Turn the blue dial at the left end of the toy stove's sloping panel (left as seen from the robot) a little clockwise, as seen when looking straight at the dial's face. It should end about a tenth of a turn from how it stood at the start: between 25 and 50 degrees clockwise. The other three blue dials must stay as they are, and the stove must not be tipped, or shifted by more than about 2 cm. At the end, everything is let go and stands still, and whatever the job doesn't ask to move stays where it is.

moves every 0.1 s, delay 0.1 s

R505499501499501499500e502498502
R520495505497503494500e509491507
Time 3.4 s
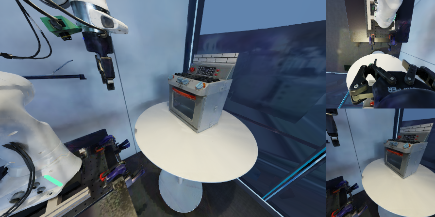C528 R445526344491600501438494578088e352454277

R543490512495505488500e519482515
R568482522492507480500e533472526
R589475538491508475500e547463538
R603471559491508471500e561458549
R609470582494505469500e573457560
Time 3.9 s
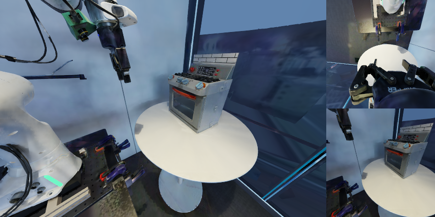C528 R468519352518598496444514582088e360448284

R579480567496503478500e560468549
R576484585500500479500e564474554
R574485605504497477500e568480559
R556487584504497482500e552487546
R549494604508494483500e558492553
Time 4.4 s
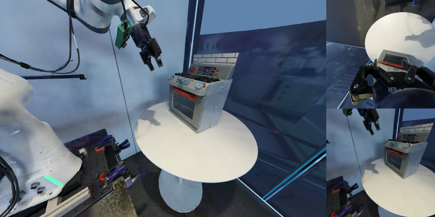C528 R494513381546589497450529581088e378438299

R542499620512491484500e561498557
R533503638516488484500e564504561
R521506604512491490500e550505548
R512511599512490494500e547509546
R506510591513490495500e542512541
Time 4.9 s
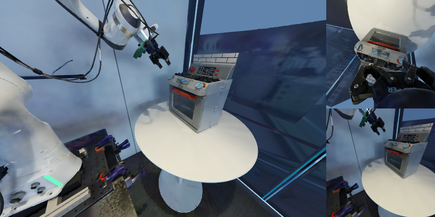C528 R504515425560578519443526578088e398438318

R500508584513490496500e536513536
R498507565510493498500e528511528
R501504540506497499500e518508518
R504498520504499499500
R506494509
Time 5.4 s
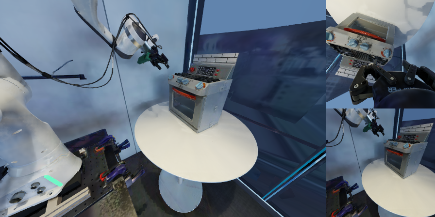C528 R503519447559574533436519574088e408441328

R505493504
R504494502
R504495501
R503496501
R503498500
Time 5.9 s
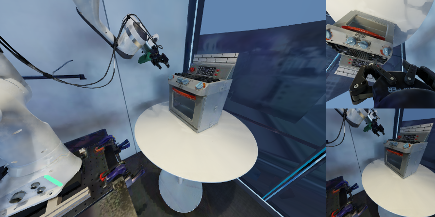C528 R503518448560573534436518575088e408441329

hold
hold
hold
hold
hold
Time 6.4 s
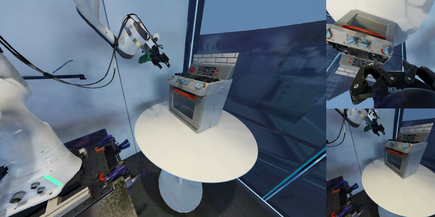C528 R504517448560572534436518575088e409441329

hold
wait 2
R503507501500500500460
R505515503500500500460
R508522504500500500460
R510526505500500500462
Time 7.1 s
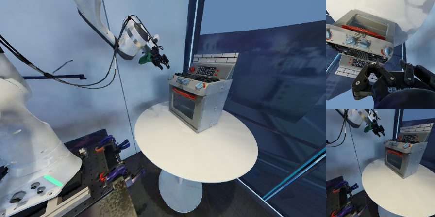C528 R505520448561572534436519575064e410442330

R509519504500500500473
R510517504500500500483
R510514504500500500493
R508510503
R508510503
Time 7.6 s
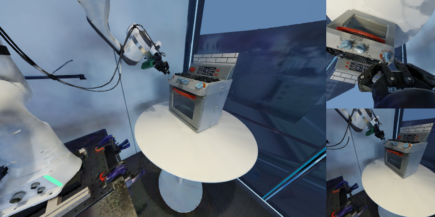C528 R507528449560573534436518575037e414444333

R508508503
R507507503
R508507503
R507507503
R507506503
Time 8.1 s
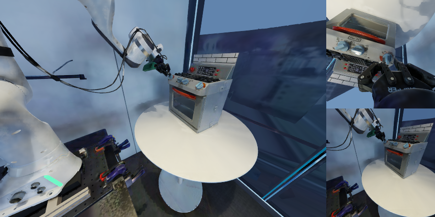C528 R510531450560573534436518575037e417445335

R506505503
R505503502
R504502502
R503500501
hold
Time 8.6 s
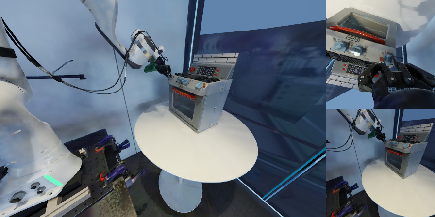C528 R511532451560573534436518575037e418446336

hold
hold
hold
hold
hold
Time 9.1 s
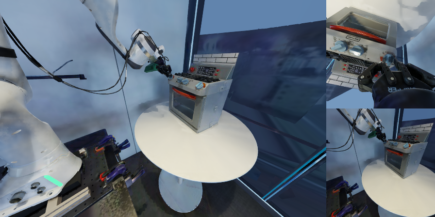C528 R512532451560572534436518575037e418447336

hold
hold
hold
hold
hold
R499500499500500500463
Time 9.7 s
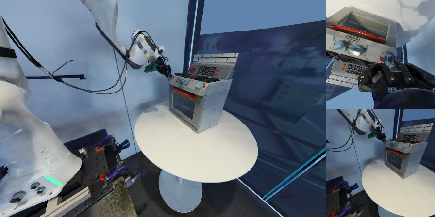C528 R511532451560572534436519575037e418447336

R499500499500500500463
R499500499500500500466
R499500499500500500476
R499500499500500500486
R499500499500500500490
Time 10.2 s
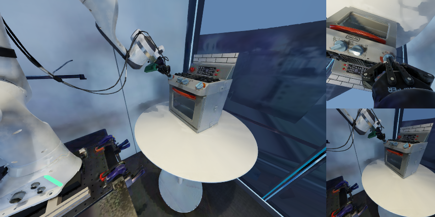C528 R511532451560572534436519575010e418447336

R499500499500500500490
R499500499500500500490
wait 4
R499500499506507504490
R499500499513514507490
R499500499521524512490
R499500499526531515490
R499500499527532516490
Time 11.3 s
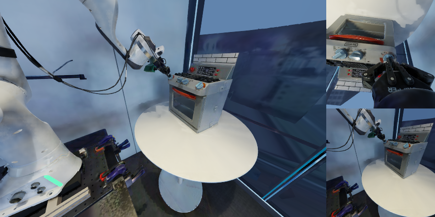C528 R511532451560572534452499588010e418447337

R499500499526531515490
R499500499518521511490
R499500499510512506490
R499500499505505503490
R499500499502502502490
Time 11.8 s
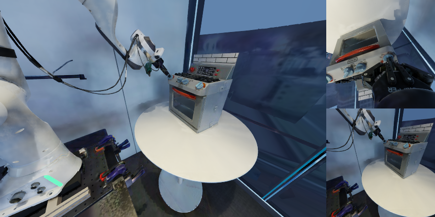C528 R511532451561572534477475594010e418447337

R500500499501501502526
R499500499501501501526
R499500499501501501526
R499501499500501501516
R498501499500500501507
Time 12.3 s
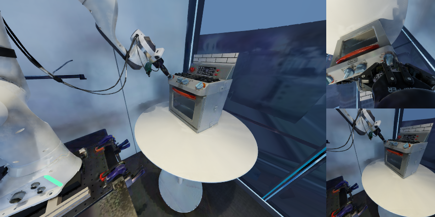C528 R512532451561572534478474594037e418447337

R498501499
R499501499
hold
hold
hold
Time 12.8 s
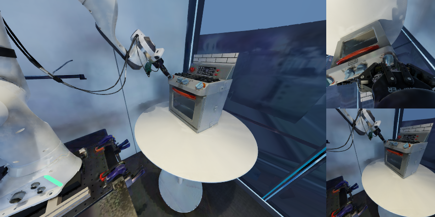C528 R511532451560572534479473594037e417446337

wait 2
R493490495
R485482491
R472466483
R461455477
R467464479
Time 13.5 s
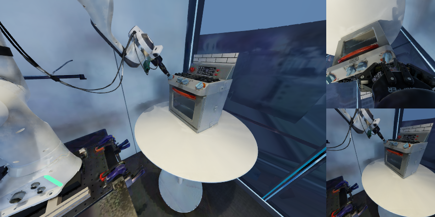C528 R506525450559572536477472593037e413444333

R477478482
R488493487497501500500
R496503493497501501500
R500504498
R502502501
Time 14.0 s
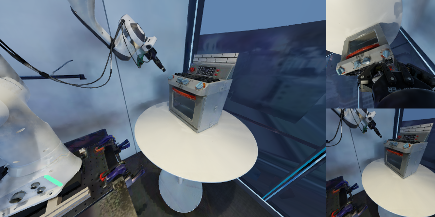C528 R500520444560573534478474594037e406440326

R503499503
R504498503
R504498503
R504498504
R503498504
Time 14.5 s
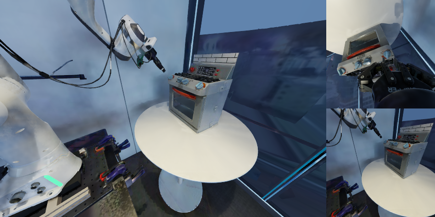C528 R500520444560573534478474594037e406440327

R502498504
R502500504
R502501503
R501501502
hold
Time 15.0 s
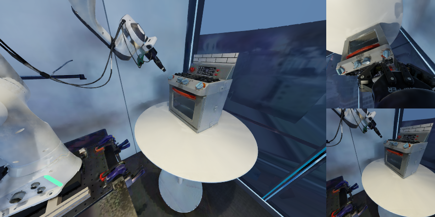C528 R501519445560573534478474594037e406440327

hold
hold
hold
hold
hold
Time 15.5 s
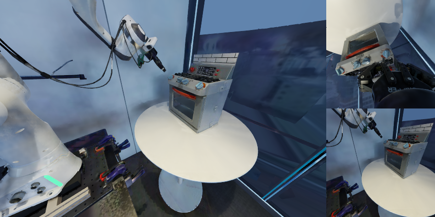C528 R501519445560573534478474594037e407440327

hold
hold
hold
hold
hold
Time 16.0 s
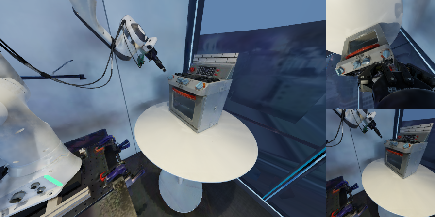C528 R501519445560573534478474594037e407440327

hold
hold
hold
hold
hold
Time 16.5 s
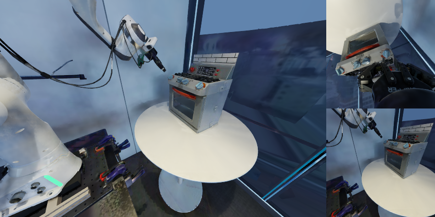C528 R501519445560573534478474594037e407440327

done
